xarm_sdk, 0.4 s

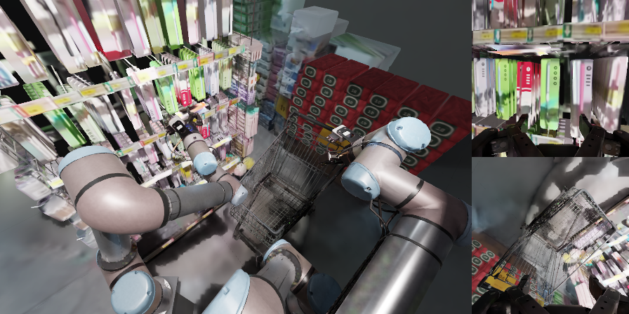R 373 -364 1042, 47 1 -88, 1 100 1, 87. L 609 238 1075, 87 48 8, -48 88 1, 78. Camera -74 3 1575, 66 -2 -75, 0 -100 3
right.set_servo_cartesian([372.6, -364.2, 1042.4, 179.1, 28.0, 179.0])
right.set_gripper_position(848)
left.set_servo_cartesian([608.6, 237.7, 1074.8, 6.1, 85.4, 35.0])
left.set_gripper_position(755)

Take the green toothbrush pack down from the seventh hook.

left.set_servo_cartesian([626.0, 233.6, 1066.5, 0.0, 82.3, 31.6])
left.set_gripper_position(753)
